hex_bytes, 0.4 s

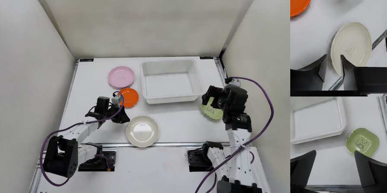R 341 721 429, -2 50 86, 98 18 -8, 87. L -119 895 388, 67 64 37, 74 -55 -40, 28. Camera 967, -1 85 52, 100 1 0

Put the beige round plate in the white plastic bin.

8008008008008008000008047FC8057FC7FE7F1AD9
